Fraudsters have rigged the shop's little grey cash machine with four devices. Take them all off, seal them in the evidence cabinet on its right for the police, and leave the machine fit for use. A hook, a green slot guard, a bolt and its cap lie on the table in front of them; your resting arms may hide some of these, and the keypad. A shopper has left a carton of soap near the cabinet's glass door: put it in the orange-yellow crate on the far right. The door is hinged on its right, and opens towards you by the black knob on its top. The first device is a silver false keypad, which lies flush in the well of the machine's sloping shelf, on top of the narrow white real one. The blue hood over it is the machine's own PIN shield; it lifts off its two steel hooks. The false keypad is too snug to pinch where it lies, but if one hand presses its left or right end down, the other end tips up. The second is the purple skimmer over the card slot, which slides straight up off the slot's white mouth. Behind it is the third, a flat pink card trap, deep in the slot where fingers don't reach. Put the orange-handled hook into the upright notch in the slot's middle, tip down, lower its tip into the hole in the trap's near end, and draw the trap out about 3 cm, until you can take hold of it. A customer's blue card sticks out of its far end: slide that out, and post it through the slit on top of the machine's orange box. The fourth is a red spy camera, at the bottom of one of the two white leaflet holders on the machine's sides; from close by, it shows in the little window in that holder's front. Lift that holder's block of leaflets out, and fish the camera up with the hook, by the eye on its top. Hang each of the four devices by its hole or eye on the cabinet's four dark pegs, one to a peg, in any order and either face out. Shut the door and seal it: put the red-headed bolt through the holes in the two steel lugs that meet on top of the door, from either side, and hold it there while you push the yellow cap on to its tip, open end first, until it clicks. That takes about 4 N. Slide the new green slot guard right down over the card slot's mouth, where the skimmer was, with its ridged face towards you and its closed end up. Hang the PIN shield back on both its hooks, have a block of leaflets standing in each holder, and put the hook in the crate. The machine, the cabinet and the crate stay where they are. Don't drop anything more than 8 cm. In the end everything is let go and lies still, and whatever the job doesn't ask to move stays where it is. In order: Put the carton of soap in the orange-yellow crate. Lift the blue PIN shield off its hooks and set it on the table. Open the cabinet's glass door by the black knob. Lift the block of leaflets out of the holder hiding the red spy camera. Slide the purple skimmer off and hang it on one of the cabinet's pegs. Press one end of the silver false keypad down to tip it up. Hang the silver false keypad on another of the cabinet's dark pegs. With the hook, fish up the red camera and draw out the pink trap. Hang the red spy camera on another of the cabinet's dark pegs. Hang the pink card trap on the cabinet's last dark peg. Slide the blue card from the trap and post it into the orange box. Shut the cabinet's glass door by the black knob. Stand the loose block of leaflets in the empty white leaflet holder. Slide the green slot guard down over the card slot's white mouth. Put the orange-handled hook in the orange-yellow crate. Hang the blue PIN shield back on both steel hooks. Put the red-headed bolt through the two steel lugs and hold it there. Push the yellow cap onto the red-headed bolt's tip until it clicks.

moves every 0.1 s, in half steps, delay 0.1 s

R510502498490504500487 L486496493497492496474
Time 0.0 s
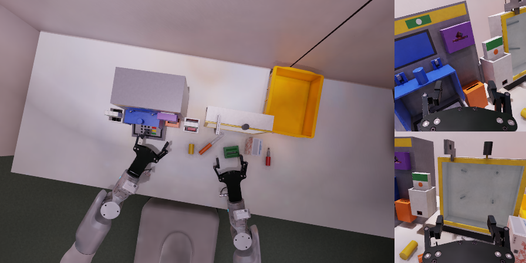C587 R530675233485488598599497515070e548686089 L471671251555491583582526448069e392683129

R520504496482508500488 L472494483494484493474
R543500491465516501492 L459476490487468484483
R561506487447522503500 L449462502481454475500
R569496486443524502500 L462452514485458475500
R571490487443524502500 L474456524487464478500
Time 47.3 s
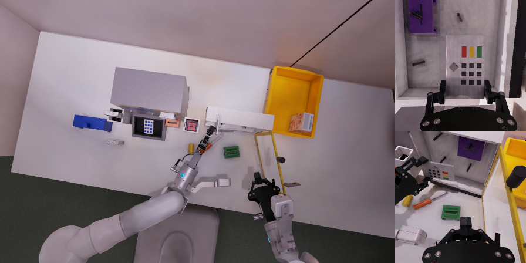C587 R548664222483557580598500520000e598634100 L515680259547505588502600493056e414657168

L501504516
L502504518
L502504518
L499506516
L499506516
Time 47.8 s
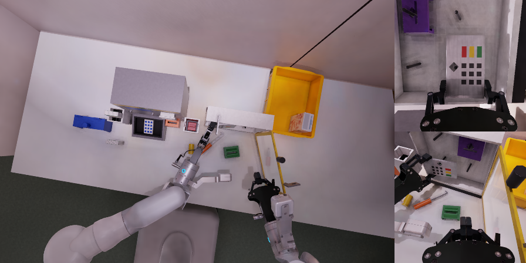C587 R548664222483557580598500520000e598634100 L516681262547505588502600493056e417656168

L499506516
L500504510
L500506508
L500510508
L499508506
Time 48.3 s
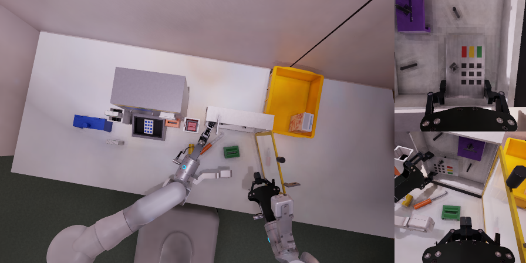C587 R548664222483557580598500520000e598634100 L517681265547505588502600493056e419656169

L498506502
L498506500
L498506502
L498506502
L498502500
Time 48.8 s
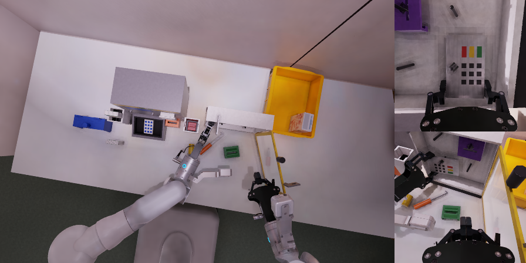C587 R548664222483557580598500520000e598634100 L517682266547505588502600493056e420656168

hold
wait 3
L500500500500500500514
L500500500500500500508
L500500500500500500505
hold
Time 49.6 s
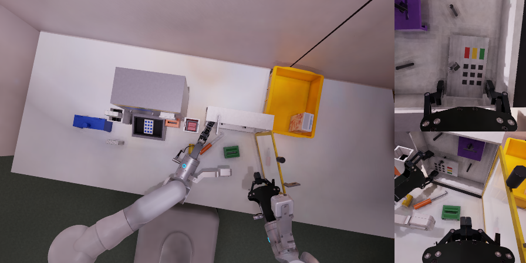C587 R548664222483557580598500520000e598634100 L516682266547505588502600493064e420656168

hold
hold
hold
hold
hold
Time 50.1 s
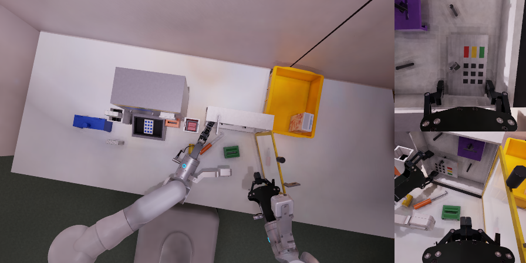C587 R548664222483557580598500520000e598634100 L516682266547505588502600493064e419656168

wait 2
L494500489
L487500476
L474500454
L466500436
L456502417499506506500
L452504406500508512500
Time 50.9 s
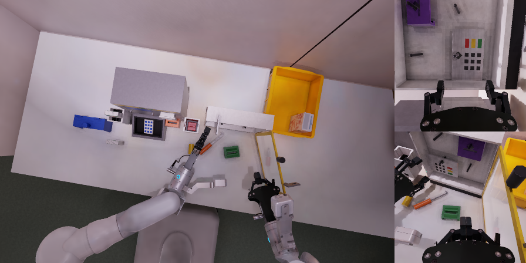C587 R548664222483557580598500520000e598634100 L511681255547505588501600493064e409656168

L466510436507522531500
L488518464510536549500
L490508492516538556500
L495506495518538556500
L493506497518538556500
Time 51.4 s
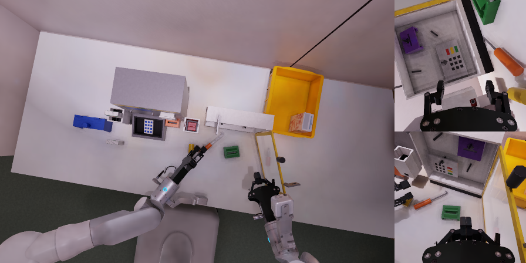C587 R548664222483557580598500520000e598634100 L506686242564520574465594505064e394643171

L495506497516538556500
L496506499516536556500
L494506501518536556500
L498506498516538556500e521436512
L496508501516538556500e529442510
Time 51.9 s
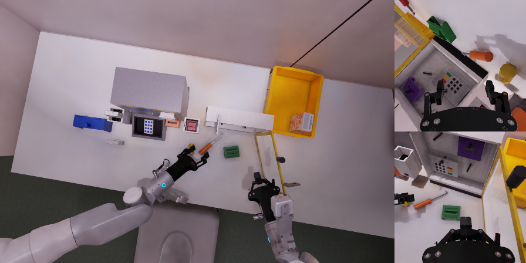C587 R548664222483557580598500520000e598634100 L506690239570548553431563535064e394623176

L498508500515538554500
L498508498516538556500
L498506498517536552500
L500506500514534550500
L500506500511528541500
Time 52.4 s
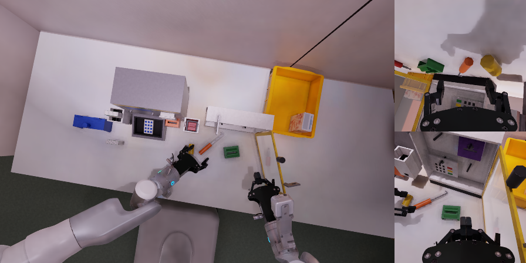C587 R548664222483557580598500520000e598634100 L505694236557572539426524563064e404610178

L502502502511524532500
L498504502507516523500
L500500502505508513500
L498500502503504505500
hold
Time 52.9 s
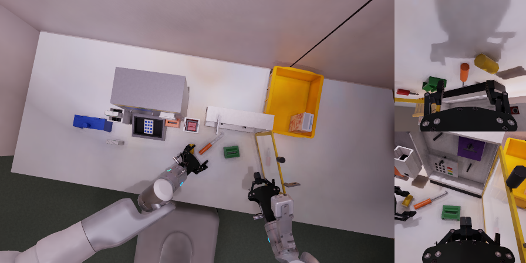C587 R548664222483557580598500520000e598634100 L505695235543583534436501577064e415604178

L499500504
L499500504
hold
hold
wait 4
L505508505500500500466
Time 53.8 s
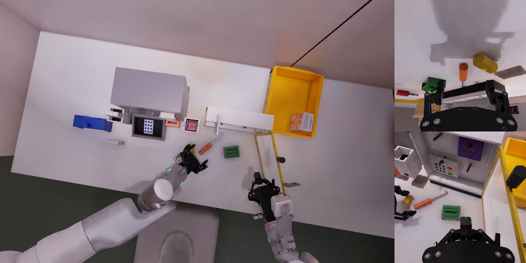C587 R548664222483557580598500520000e598634100 L505695236543584534437500577064e416604178

L512518508500500500466
L516534509500500502476
L519542510500500500493
L516534507e515540505
L509526504e507534503
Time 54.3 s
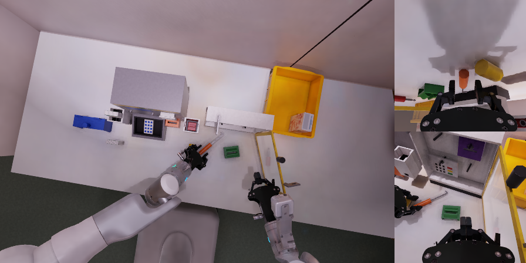C587 R548664222483557580598500520000e598634100 L508701239542583535437499578030e420608179

L506512501
L504504499
L504498499
L504500497
hold
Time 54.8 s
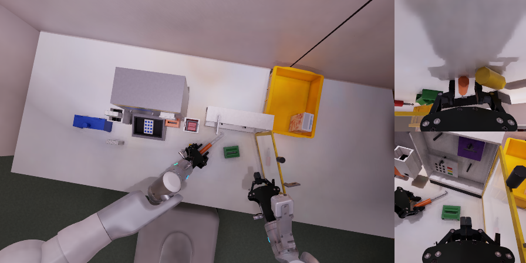C587 R548664222483557580598500520000e598634100 L509703239542584535437500577030e421612179

hold
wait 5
L500500500500500500477
L500500500500500500477
L500500500500500500485
L500498500500500500493
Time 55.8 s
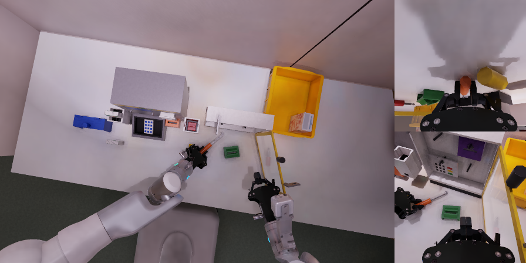C587 R548664222483557580598500520000e598634100 L509704239543583535437500577014e421611179

L500498500500500500493
L500500500500500500493
L498500502
L498500502
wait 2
R500500500500500500540 L496488493
R500500500500500500540 L492476483
R500500500500500500540 L487452466500498500490
R500500500500500500521 L480434455498496498490
R500500500500500500508 L481426459490476480490
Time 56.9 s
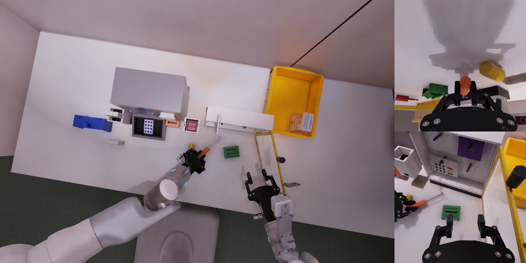C587 R548664222483557580598500520043e598634100 L506698234542584535436501576014e415608179

L483430469482456465490
L482440471477448460490
L484444473475444458490e420528488
L485448475475444456490e426536487
L486452472474444454490
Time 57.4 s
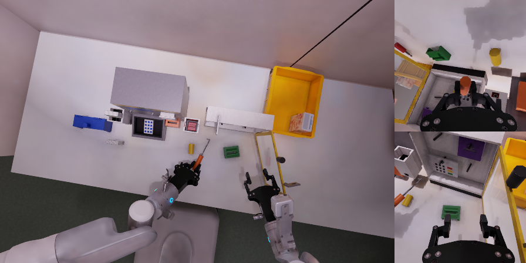C587 R548664222483557580598500520047e598634100 L502682228550576541416531545014e398606176

L483450479473446457490
L487448484471448457490
L487446499468448456490
L489446504466452454490
R496500501 L489444515464454452490
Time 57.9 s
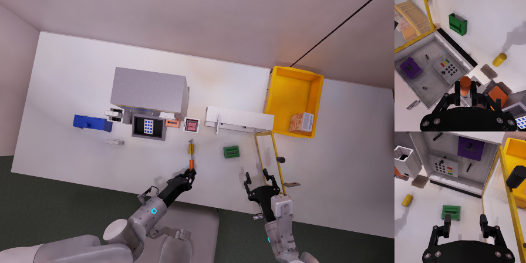C587 R548664222483557580598500520047e598635100 L498667225557565551433572483014e385614172

R495500503 L488444521464454452490
R474504514498496500500 L489444525464454452490
R458508523498492500500 L490444522464454452490
R429510539498488500500 L491448526464454452490
R407514552498484500500 L492452530463456450490e514566497
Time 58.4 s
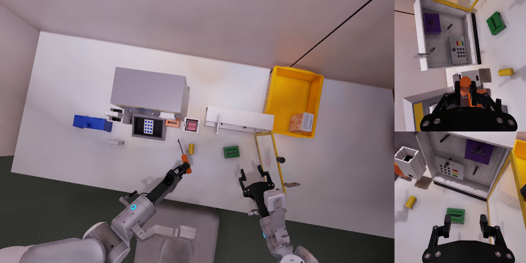C587 R543665226481558579597500523047e595638106 L495651231560557556486577438014e381624170

R392514559498480500500 L496464540461456449490e526576499
R394514559496480501500 L500476547459458449490
R396512558498482500500 L502486557459462449490
R397512556498482500500 L505492562458462447490
R413512545496484501500 L506500560461464451490
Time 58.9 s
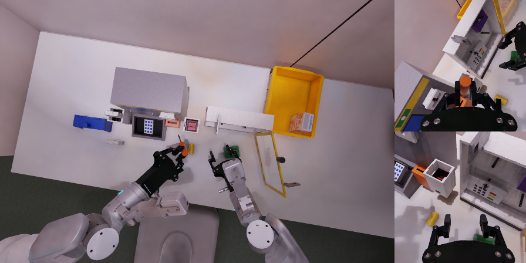C587 R518669240469560574592500538047e584644127 L494642244562549562544544421014e389641170

R429506539498488500500 L509504553464470454490
R452504526500492498500 L509512551475482470490e543524499
R466504515 L510520549487490484490e520494508
R485502507 L504514540497494495490
R492502502 L507512523
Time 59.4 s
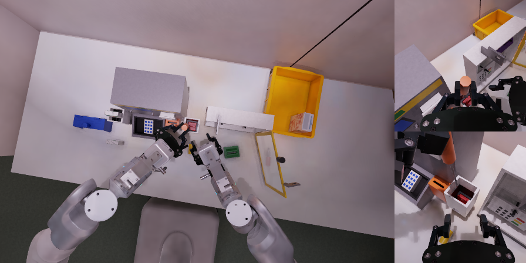C587 R506671248464561570589500545047e575644138 L495644258562545564567511427014e401651170

L506506509
R496500499 L504502501
R496500499 L504500499
R496500499 L504502499
L504500497
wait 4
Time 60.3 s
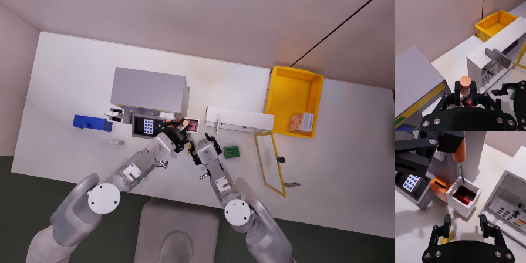C587 R505671248464561570589500545047e575644138 L495645260562545564567511427014e401650170

L500510498502504500490
L498518498504506497490
L490530500504508497490
L491534496503508495490
L487538499503508495490
L491538496505510495490
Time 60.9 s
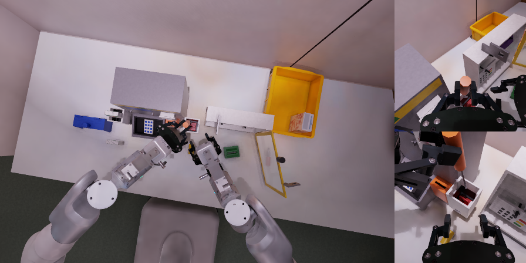C587 R505671248464561570589500545047e575644138 L495649259569540561562511423014e397652168

L488536500504506497490
L490534500
L494522501
L496518501
L496518503
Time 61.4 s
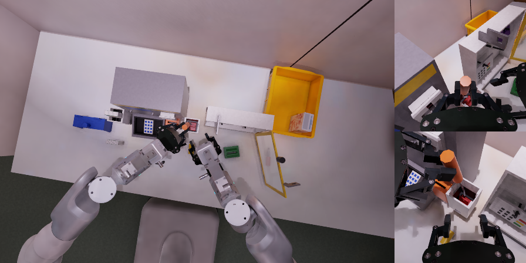C587 R505671248464561570589500545047e575644138 L494655258572537559559512420014e393654166

L495520503
L496520503
L496520503
L496516501
L496510501
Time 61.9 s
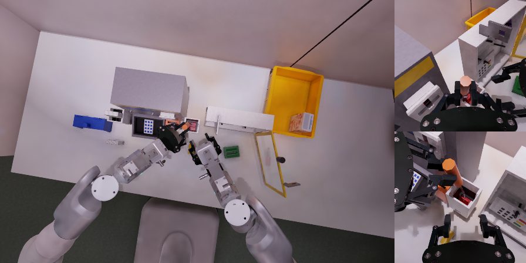C587 R505671248464561570589500545047e575644138 L494659259572537559559512420014e393655165

L496504503
L496504503
L498504500
L498502500
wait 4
L500502498502504500490
L501502494502506500490
L499504494500508500490
L501500494500512498490
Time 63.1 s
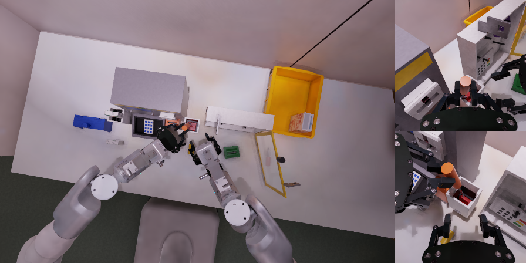C587 R505671248464561570589500545047e575644138 L494660258573537557557512419014e392655165

L498498500500510498490
L498498500499510496490
L498496498499510496490
L496498501499510496490
L498496500499508494490
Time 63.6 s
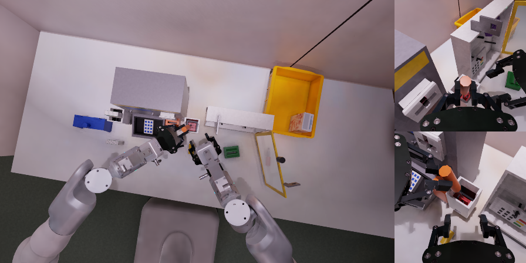C587 R505671248464561570589500545047e575644138 L494660257579536550550510414014e391653165

L494496501498506492490
L496490501499504494490
L495488503499502496490
L498482500
L498478502499502496490
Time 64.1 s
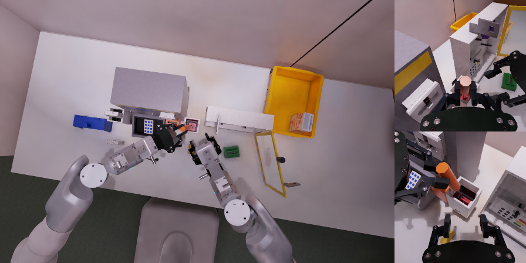C587 R505671248464561570589500545047e575644138 L493659257582533546547507412014e390652166

L498470502497502496490
L497464505495500497490
L499456506495500495490
L501454506495502495490
L499452506495502495490
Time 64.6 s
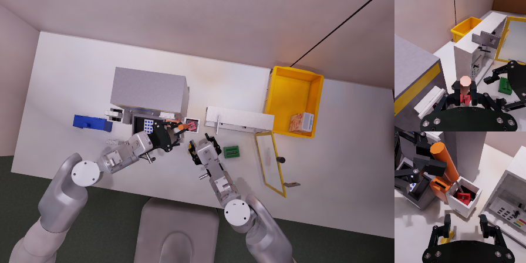C587 R505671248464561570589500545047e575644138 L492653258583533544547501412014e391650167

L499452506494500493490
L499452506494500493490
L499456506495502495490
L499460504497502496490
L499466504497500496490
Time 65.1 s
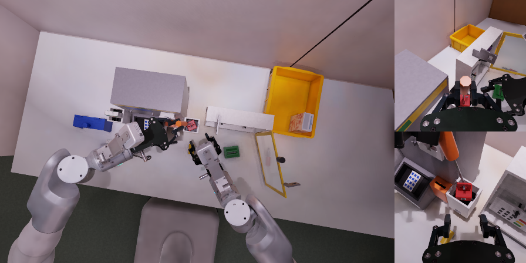C587 R505671248464561570589500545047e575644138 L492643259584533542546495412014e392646170

L500478502
L502486500
L502494500
L502494500
L502494500
L502494500
L502494500
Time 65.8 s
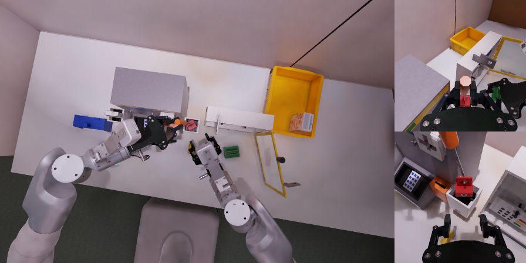C587 R505671248464561570589500545047e575644138 L492640260585533542547493412014e393644171

L500496500
hold
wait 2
R498496498507500505500 L497500495496500499490
R495494495516500509500 L496498491492500500490
R497492486530500518500 L494500489490500500490
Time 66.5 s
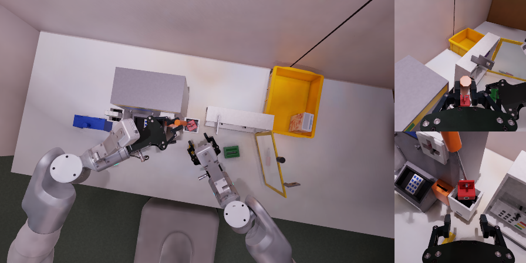C587 R504670248463559572589500546047e575644138 L492640259585532541546492412014e393644171

R494488481542502526500 L494498489488500500490
R497498478539502522500 L494498489490500500490
R496504478533500520500 L494496491492500500490
R497506484521500514500 L497500495
R498510488512500508500
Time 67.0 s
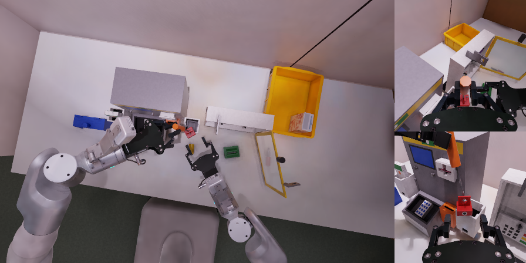C587 R502664245456522587589501545047e580653125 L490640256585536537546482413014e393644171

R499504494
R502506498
R504502499
hold
hold
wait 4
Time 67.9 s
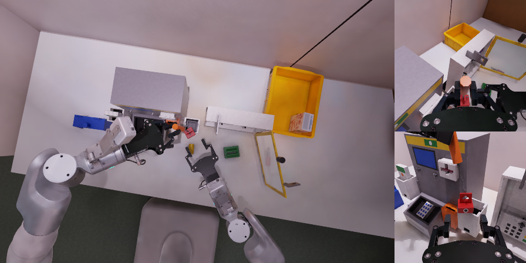C587 R502665244455516588589502545047e580655123 L490639256585537537546482413014e393644171

R498502509498496500500
R495504517496492503500
R492502528498494502500
R488502529
R486502519
R487502515
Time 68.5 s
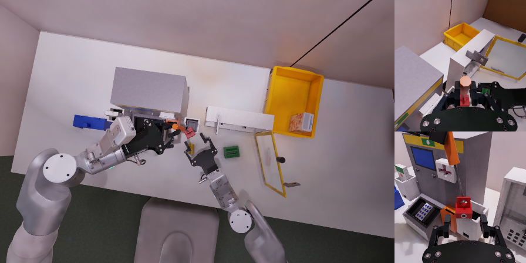C587 R501667248451517586587504549047e578655126 L490639256585537537546482413014e393644171

R489502515
R489500515
R488500513
R491500508
R491502508
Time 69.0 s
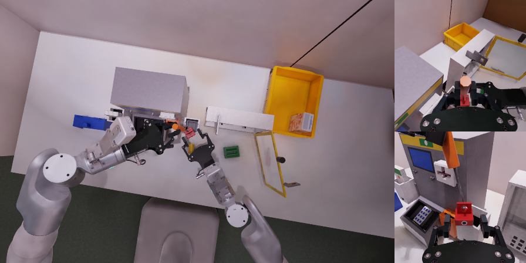C587 R499667252451517586587504549047e576655129 L490639256585537537546482413014e393644171

R490502512
R491500508
R495498503
hold
hold
